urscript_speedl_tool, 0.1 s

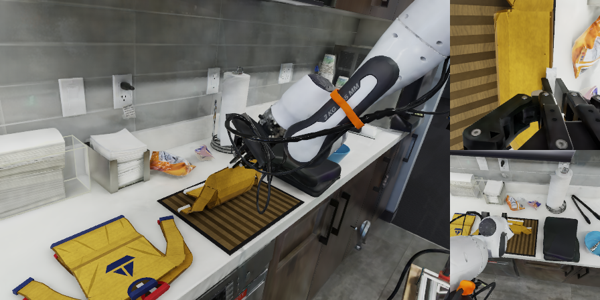R 73 393 799, -45 82 36, -58 -58 58, 11. Camera 538, 4 41 91, 99 -11 0

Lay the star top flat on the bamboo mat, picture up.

speedl(in_tool([-0.005, -0.182, 0.036, 0.12, -0.01, 0.04]), a=5)
rq_move(255)
